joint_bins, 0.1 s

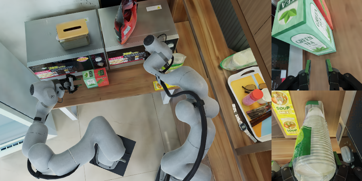R joints 1 41 41 -87 -54 108 -62, 645 67 168, 23 -36 -90, 85 53 0, 70. L joints -35 -80 108 -127 38 128 120, 317 601 68, 61 -47 -64, -79 -46 -41, 32. Camera -111 11 1589, 32 12 -94, 35 -94 0

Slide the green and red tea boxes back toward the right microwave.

128 129 128 129 128 127 128 255 127 128 131 125 130 133 127 95
